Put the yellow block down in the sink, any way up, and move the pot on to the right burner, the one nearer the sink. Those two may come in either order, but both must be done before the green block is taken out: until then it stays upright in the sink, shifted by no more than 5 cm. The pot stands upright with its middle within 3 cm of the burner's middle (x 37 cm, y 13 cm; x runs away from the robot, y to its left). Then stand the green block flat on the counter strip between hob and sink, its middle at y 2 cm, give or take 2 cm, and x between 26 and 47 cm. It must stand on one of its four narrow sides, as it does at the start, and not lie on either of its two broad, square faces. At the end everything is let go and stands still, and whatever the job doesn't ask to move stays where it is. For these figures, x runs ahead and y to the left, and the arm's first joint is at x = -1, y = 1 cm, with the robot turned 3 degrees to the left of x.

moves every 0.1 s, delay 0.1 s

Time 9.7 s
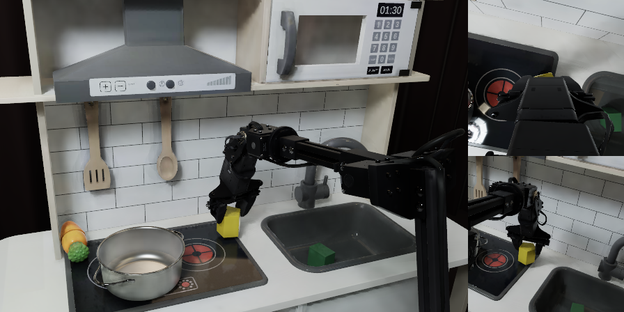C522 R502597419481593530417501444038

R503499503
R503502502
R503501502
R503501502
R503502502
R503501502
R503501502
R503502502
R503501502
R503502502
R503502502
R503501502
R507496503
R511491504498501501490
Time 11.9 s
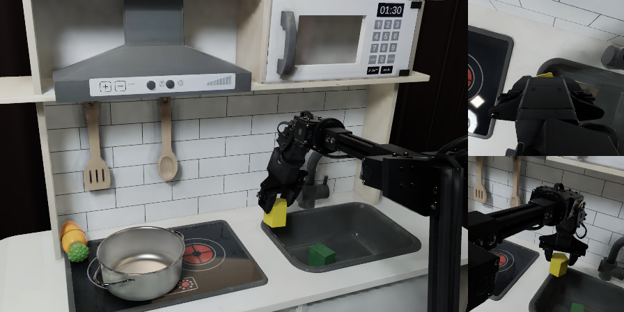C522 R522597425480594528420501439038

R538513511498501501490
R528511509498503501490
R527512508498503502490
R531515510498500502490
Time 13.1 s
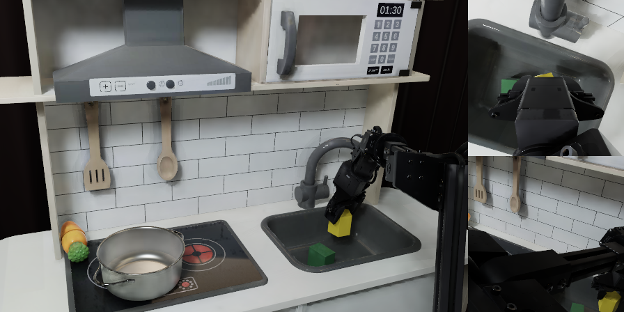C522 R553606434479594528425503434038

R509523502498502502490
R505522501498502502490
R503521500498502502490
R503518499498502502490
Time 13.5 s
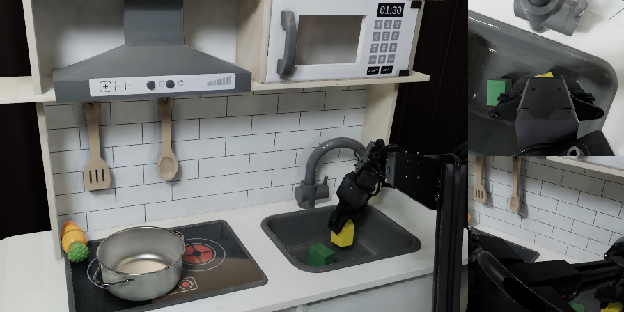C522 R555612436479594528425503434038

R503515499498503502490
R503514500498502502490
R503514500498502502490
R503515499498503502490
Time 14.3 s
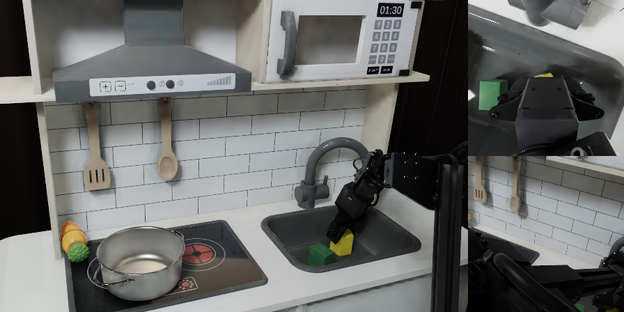C522 R555616436479594528425503434044

R503509499498502502500
R503508499498503502500
R503508499498503502500
R503508500498502502500
R503508500498503502500
R503508500499503501500
R503508500498502502500
R503507499498502502500
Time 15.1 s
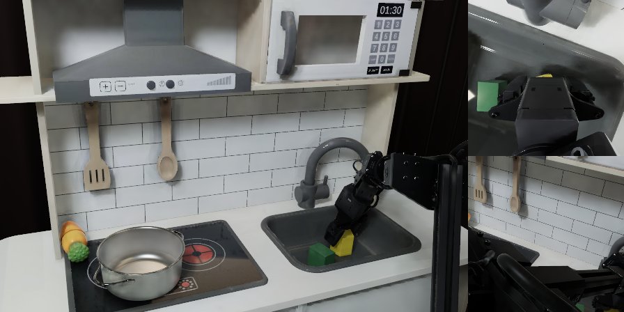C522 R555617436479593529425503434050

R503507499498502502500
R503507499498502502500
R503508499498502502500
R503507499498502502500
R503507499498502502500
R503507499498503502500
R503507499498503502500
R503507499498502502500
R503496498498502502500
R503485499498503502500
R502475498498503501485
R501468499499503501485
R491474492499506499492
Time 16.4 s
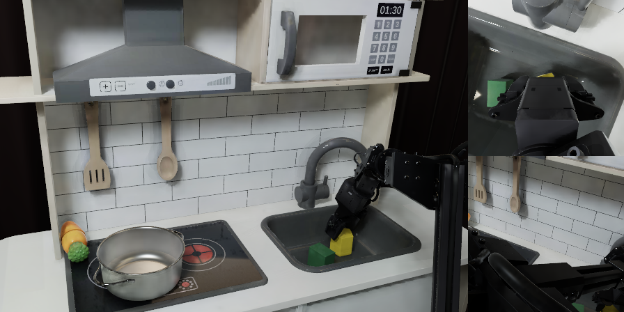C522 R554612435477594526424499435040

R482485484497509498500
R487493487497504497500
R488497486496504496500
R484498481495509496500
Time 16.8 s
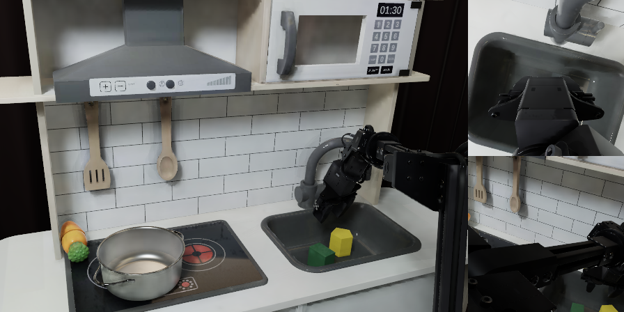C522 R546604431477593527418496443036

R478495478495508496500
R485496486497504496500
R487496486497505496500
R483497480495508495500
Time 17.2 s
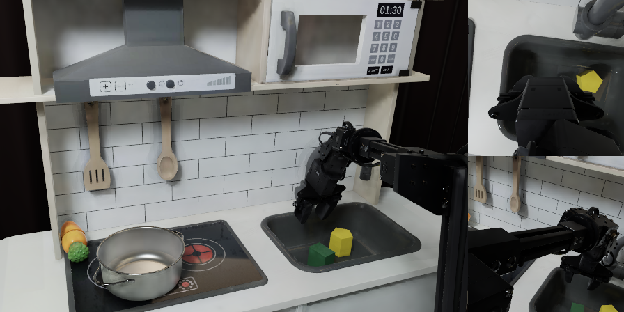C522 R537601424479595525412494452036

R478494478495508495500
R485496485496504496500
R486497485496504496500
R483496481495509495500
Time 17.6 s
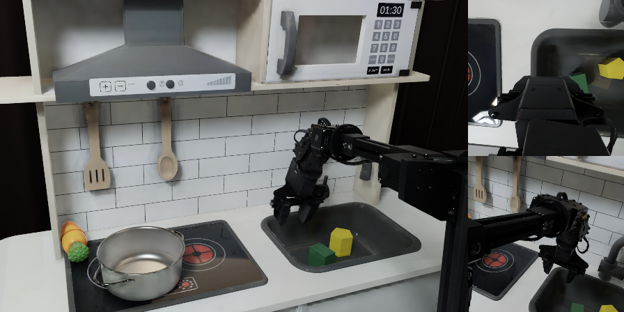C522 R528599417482596521408491462036

R478495479496508495500
R486497486498504495500
R487497486497505495500
R483496483496509495500
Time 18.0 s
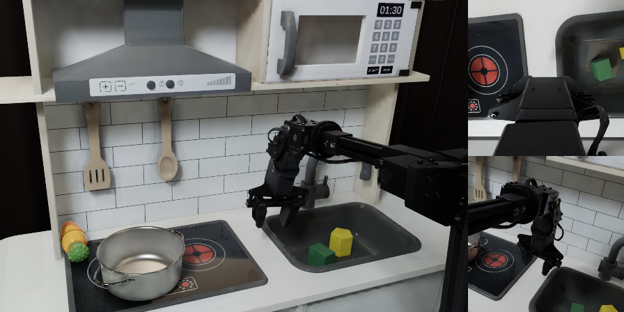C522 R519596409485597517404491472036

R477494481496508495500
R485496488498504495500
R486495490499505496500
R482493486498509496500
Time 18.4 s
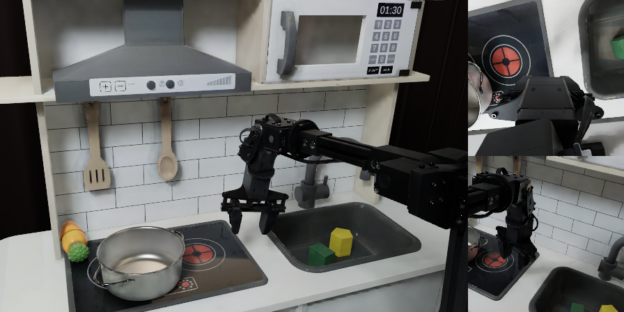C522 R510595401489599511402491483036

R477492484498509495500
R485494490499505496500
R485497491499505496500
R480495487498509495500
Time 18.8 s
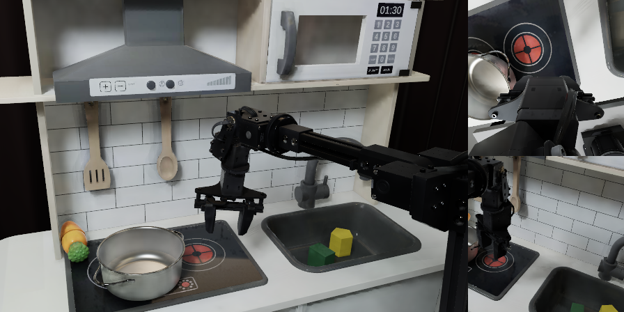C522 R501590394490599508401491493036

R477494485498508495500
R485500491498505495500
R489502494498505495500
R489501495499507495500
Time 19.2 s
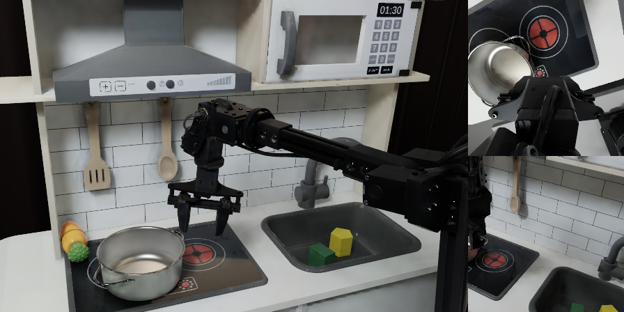C522 R492587387492600504400492503036

R489502496499505496500
R492502497499504496500
R495503499499504496500
R498504501500503496500
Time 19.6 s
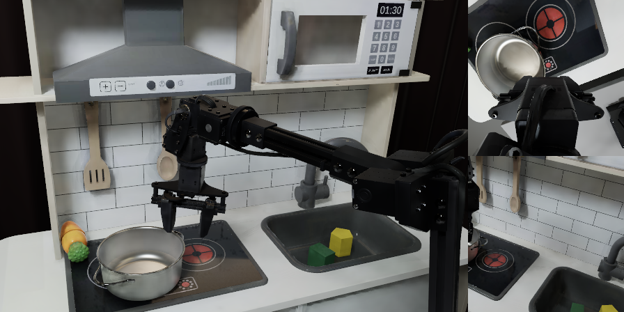C522 R488585383493600502401493509036

R499507503500504496500
R499510503499505496500
R499511503499504496500
R499511502499504496500
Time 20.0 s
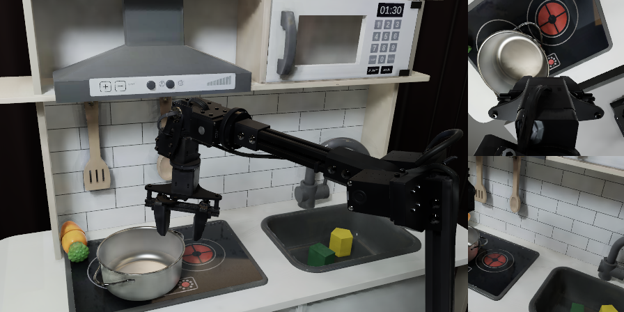C522 R486586382494600502401494512036

R499510502499505497500
R501509503499503497500
R502508504499502497500
R502507504500502498500
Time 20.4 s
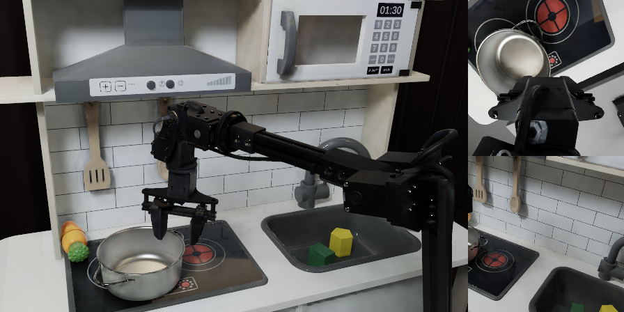C522 R485587381495600501401495515036

R502506504
R502506504499502497500
R502506504499502497500
R502506504500502497500
R502506504500502497500
R502506505
R502506505
R502506505500502498500
R502506505500502498500
R502506504500502497500
R502506504499502497500
R503506505500502497500
R502507505500502497500
R502506504499502498500
R505511508500502498500
R508517511500502497500
R507521510500502497500
R506522509
R505524506499501497500
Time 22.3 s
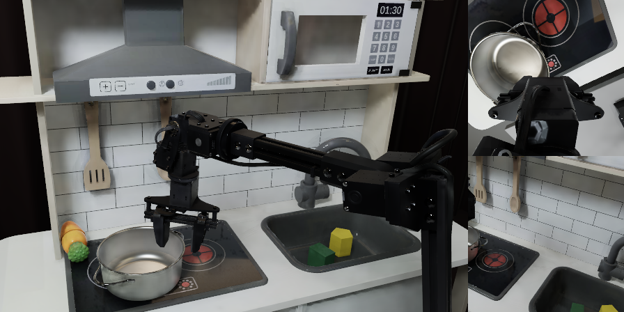C522 R486591382495600501401495515036

R505524506499501497500
R504521506500502497500
R504518505500502498500
R504513505500501498464
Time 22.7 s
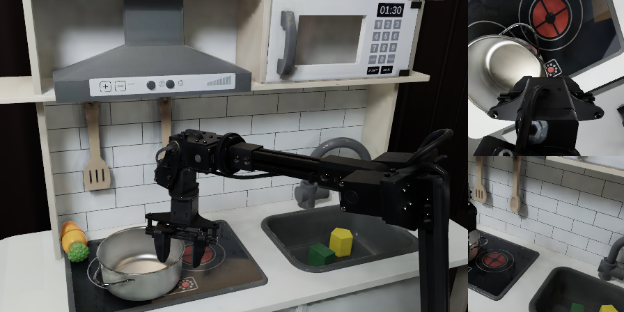C522 R486598382495600501401495515036

R504508505499502497464
R504507505499502497480
R504508504499501497494
R504508504500501497494
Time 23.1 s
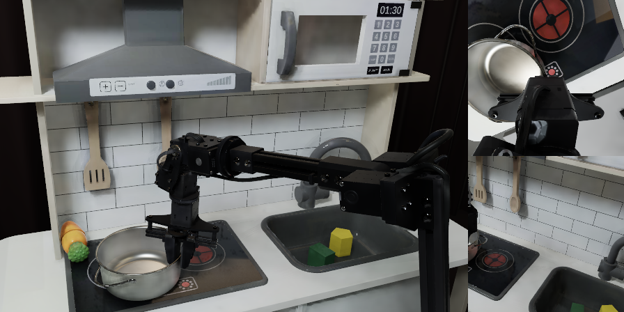C522 R486598383494600502401494516006

R503507504499501497494
R504501504499501497494
R504494505500501497494
R504486504499501497494
R502480505
R503488506
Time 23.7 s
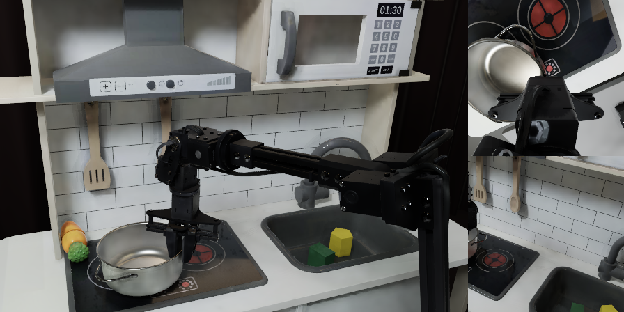C522 R486595382497600500401497515006

R502498506
R502502505
R503501505
R503501505
R503502505
R503502505
R502503505
R503503505
R503502505
R503502505
R503503505
R503503505
R510503512
R518505519
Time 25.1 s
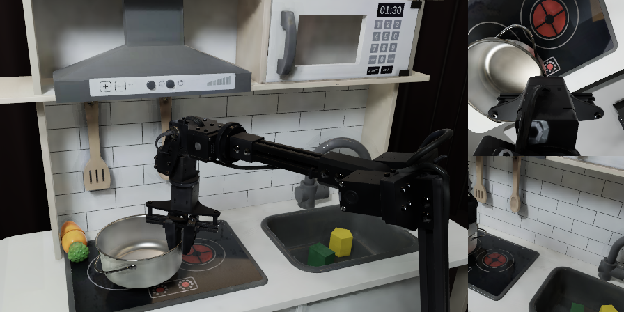C522 R486593383496600500401496514006

R526506526500503498494
R531508530500503498494
R529508528500503498494
R526507526500503499494
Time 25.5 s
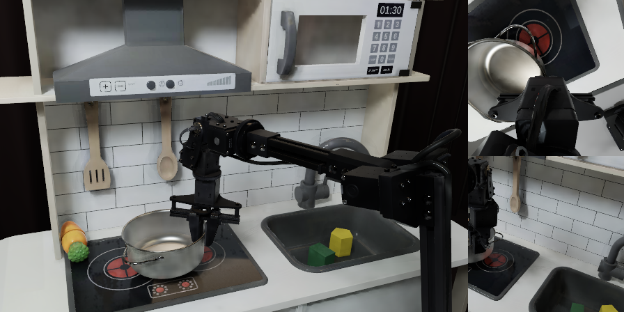C522 R495594391497600499401497514006

R524507523500503499494
R521507520500503498494
R517507516500503498494
R512510512
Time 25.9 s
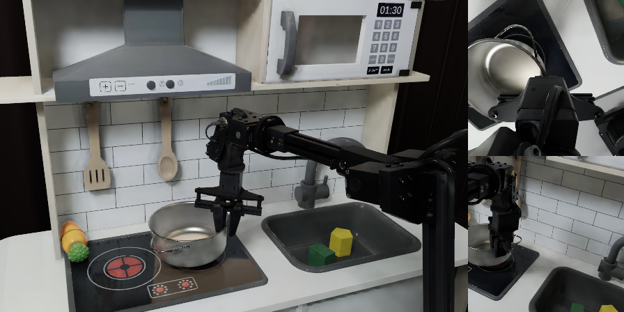C522 R502594398497600500401497515006

R510513511
R509513509
R508512508
R506512505
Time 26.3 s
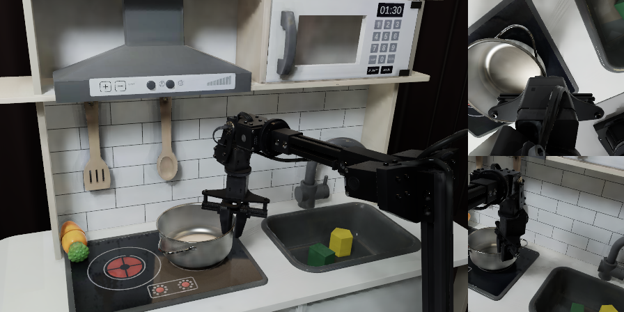C522 R504596400496600501401496515006

R506512505
R505513504
R505512504
R506510504499501498522
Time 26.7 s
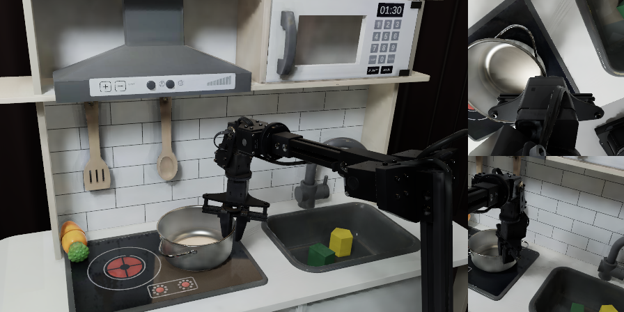C522 R504598401496600502401495515006

R506509503499502497522
R505509503499502498515
R505507504
R505507504499501498500
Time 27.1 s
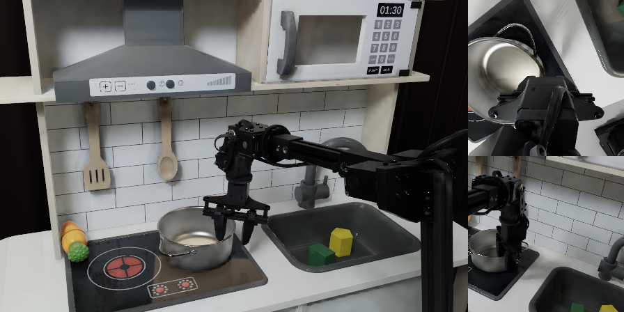C522 R504599401496600502401496515027

R505507504499501498500
R505507504499502498500
R505507503499502498500
R505507503499501498500
R505507504499502498500
R504506504499502498500
R504506503
R505507504499502498500
R505506504499502498500
R505506504499502498500
R505507504499502498500
R505506504
R505506504499501498500
R505506504499501498500
R505506504499502498500
R504495504499502498500
R505484504
R505473504
R505467504
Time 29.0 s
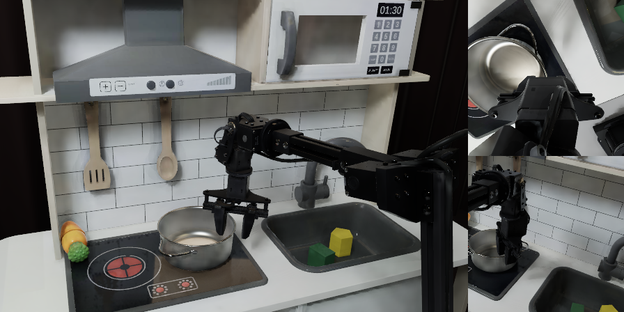C522 R504595400496600501401496515027

R511477504500498498519
R518490503500495498519
R529504503500492498509
R536513502500488499500
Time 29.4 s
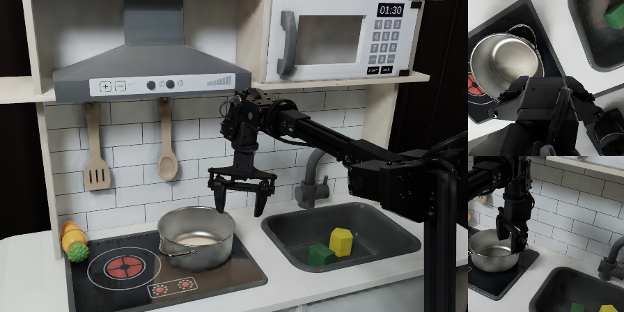C522 R507587400497600500400497506045

R529513503500493498500
R528513506500494499500
R532517508501488499500
R529515507500492498500
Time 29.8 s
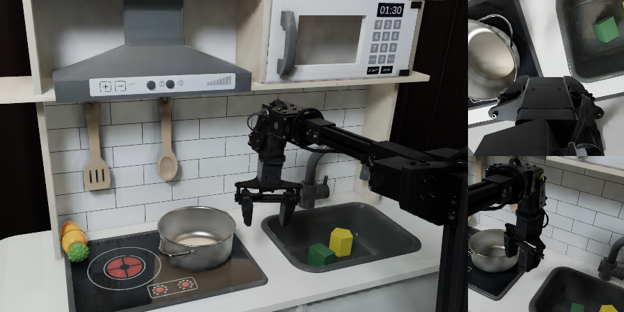C522 R518592401497600500401497487045

R529514510500492499500
R532519514500487499500
R528516511499492498500
R526517514499492498500
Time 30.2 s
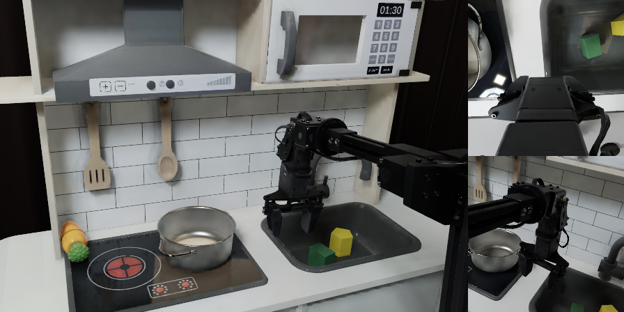C522 R528597405497600501405497469045

R528521519499488498500
R525521516498492498500
R522519517498494498500
R520517518498492499500
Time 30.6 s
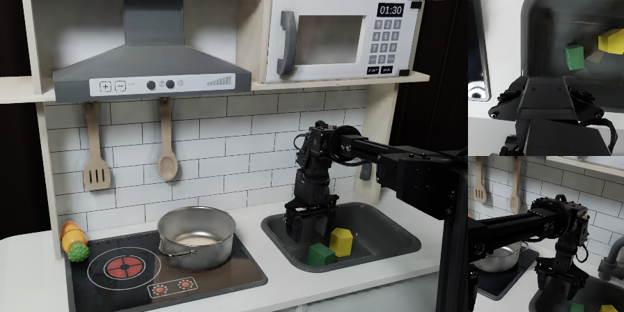C522 R535602410497600501412498453045

R519516518498493499500
R517515516499496498500
R513511511499498498500
R511510509499498499500
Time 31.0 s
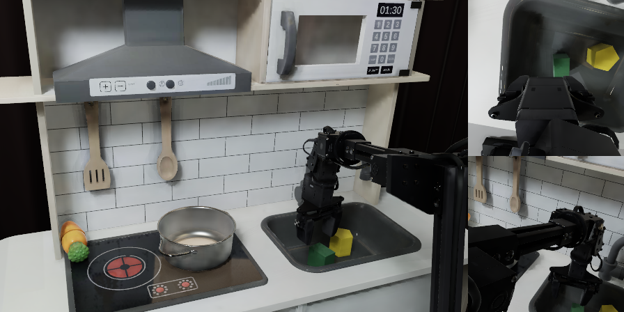C522 R539606416497600501418498443045

R511509510499498499500
R511510509499499499500
R510509509499498499500
R510509508
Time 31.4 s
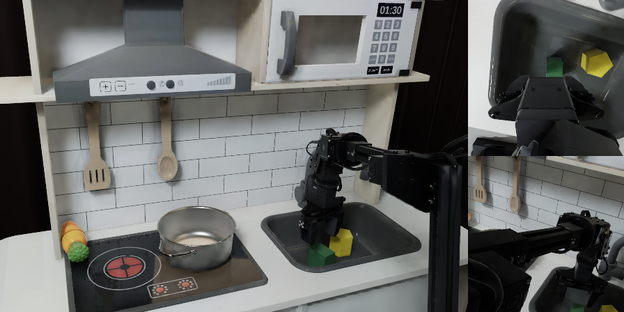C522 R541607418497600501421498439045

R511509508499499498500
R510508507499498499500
R508507505
R507506503
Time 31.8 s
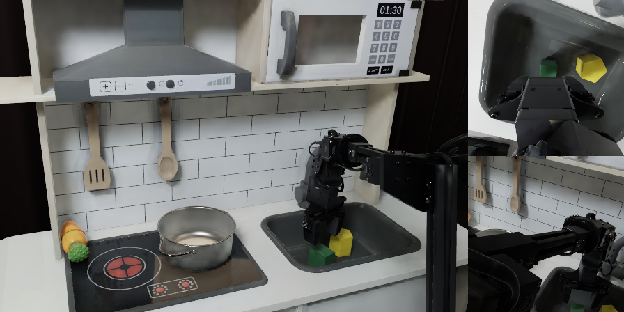C522 R543608420497600501423498436045

R506505503
R506506503
R506506503
R506506503
R506505503
R506505503
R505503502
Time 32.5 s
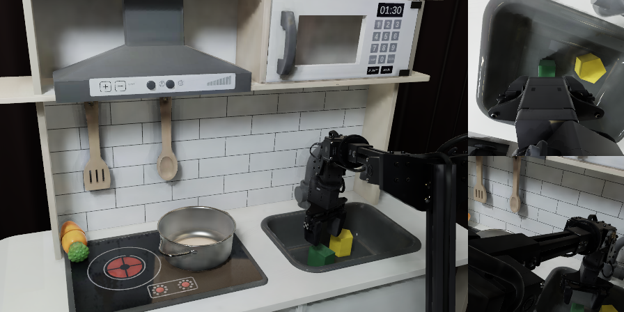C522 R543609421497600500423498436045

R504503502
R504503502
R504503502
R504503502
R504503501
R504503501
R504503501
R503504501
R504504501
R504503501
R504510500
R504517499
R504522497
R504524497
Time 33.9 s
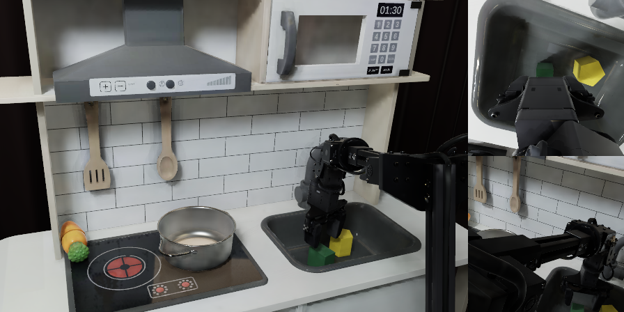C522 R543611421497600503423500436045

R504521498
R504518499
R504513499498501499460
R504508498498501499460
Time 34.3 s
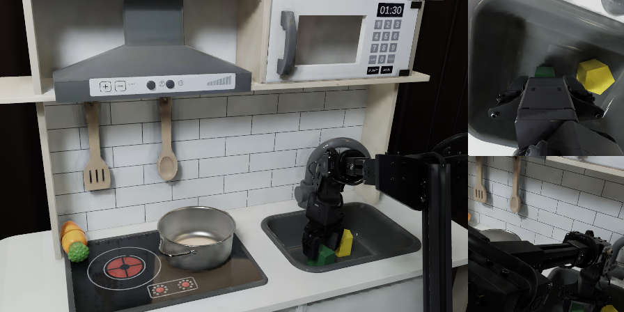C522 R543617422497600502423499437037

R504506498498501499470
R504506498498501499475
R504506498498501499475
R504506498498501499475
R504495498
R504484498
R504469499
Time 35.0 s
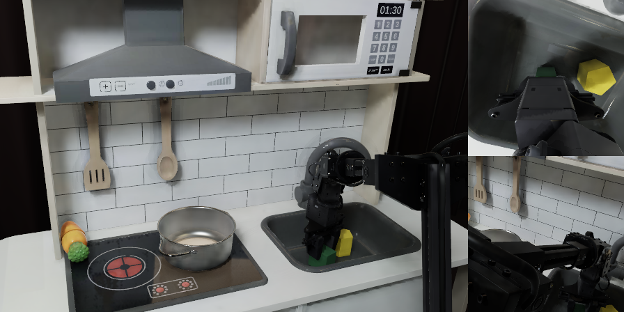C522 R543617421497600501423499437025

R504458501
R503453501
R504456501
R504475500
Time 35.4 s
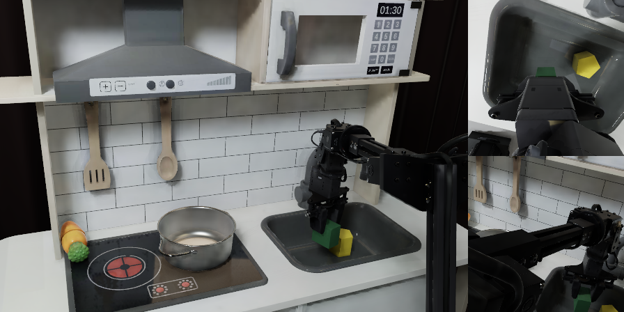C522 R543602421497600499423497436025

R504492500
R504499499
R504499499
R504499499
R504499499
R504499499
R504499500
R503499499
R503499500
R503500500
R503499500
R503499500
R495500493500503499490
R488500486500506499490
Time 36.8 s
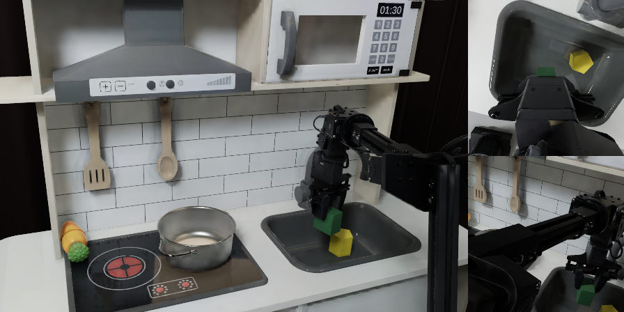C522 R543598421497600500422498437025

R480500479500507499490
R474500477501508499490
R476500479501506499490
R476499479501506499490
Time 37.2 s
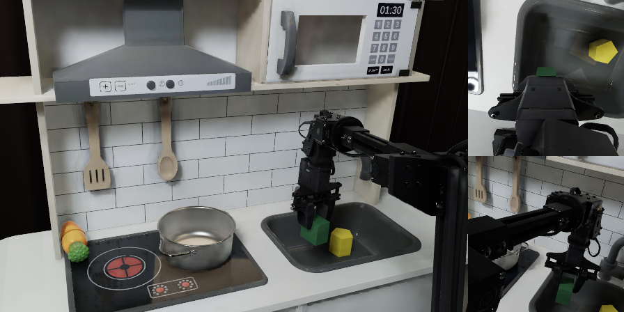C522 R536598412498600499415497447025

R474500477501508499490
R475501478501507499490
R485500487
R488501489500502499490
